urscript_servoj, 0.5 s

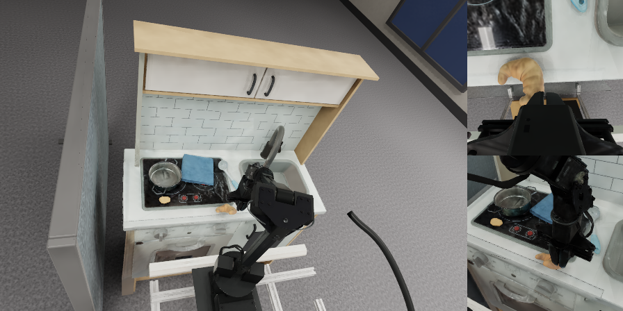R joints -18 -5 47 6 48 -20, 197 -63 65, -3 0 -100, -2 -100 0, 2. Camera -207 242 763, 61 -33 -72, -20 -94 27
servoj([-0.3084, -0.0912, 0.8201, 0.0972, 0.8412, -0.3477])
rq_move(243)

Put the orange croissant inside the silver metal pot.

servoj([-0.3652, 0.0789, 0.7887, 0.1129, 0.6756, -0.4174])
rq_move(249)
